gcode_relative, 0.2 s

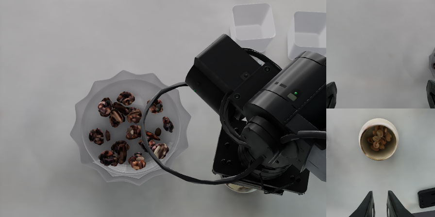R 190 -98 154, -2 -1 -100, -24 -97 1, 17. L 273 328 306, 46 1 -89, 1 -100 -1, 98. Camera 63 11 772, 32 0 -95, 1 -100 0

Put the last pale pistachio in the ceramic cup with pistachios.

M2
